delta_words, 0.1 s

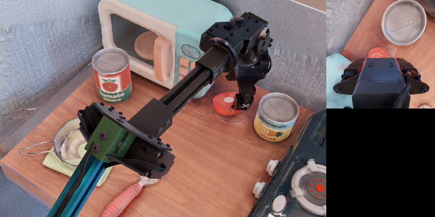R 127 542 465, 4 99 14, 7 14 -99, 52. Camera 610, 0 79 62, 100 0 0

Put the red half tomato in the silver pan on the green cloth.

R left 5 down 4 away 6 tipaway 1 ccw 1 tipright 1
